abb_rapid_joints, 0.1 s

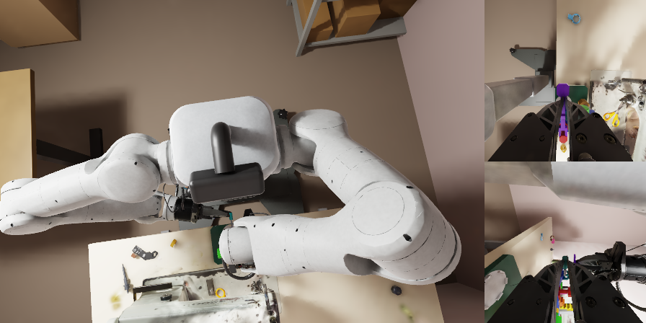R joints -42 -12 -37 -122 -70 9 -48, 133 -30 146, 25 97 0, -6 2 100, 10. L joints -55 -84 41 -135 54 -42 -2, 201 45 183, 3 10 -99, 100 2 3, 7. Camera 113 18 1047, -16 2 -99, 14 99 0
T_ROB_R: MoveAbsJ [-41.9,-12.5,-37.3,-121.5,-69.6,9.2,-47.9], vmax, fine, tool0;
T_ROB_R: g_MoveTo 9.9;
T_ROB_L: MoveAbsJ [-54.9,-84.0,41.4,-134.8,53.9,-42.4,-2.0], vmax, fine, tool0;
T_ROB_L: g_MoveTo 7.1;

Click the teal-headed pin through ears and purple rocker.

T_ROB_R: MoveAbsJ [-42.2,-15.9,-36.5,-122.5,-68.0,10.6,-45.0], vmax, fine, tool0;
T_ROB_R: g_MoveTo 0.0;
T_ROB_L: MoveAbsJ [-56.9,-85.9,42.5,-134.7,53.8,-40.3,-0.1], vmax, fine, tool0;
T_ROB_L: g_MoveTo 0.0;
